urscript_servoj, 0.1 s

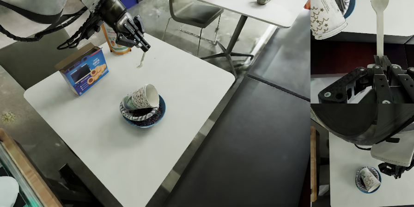R joints 40 13 -37 -119 -52 131 117, 624 -86 256, 24 -67 -70, 96 24 10, 9. Camera 303 -394 568, 43 36 -83, 63 -77 -1
servoj([0.7033, 0.2200, -0.6496, -2.0750, -0.8993, 2.2834, 2.0408])
rq_move(228)

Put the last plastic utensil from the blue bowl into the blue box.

servoj([0.7802, 0.1745, -0.6288, -2.0921, -0.9744, 2.1773, 2.1061])
rq_move(255)
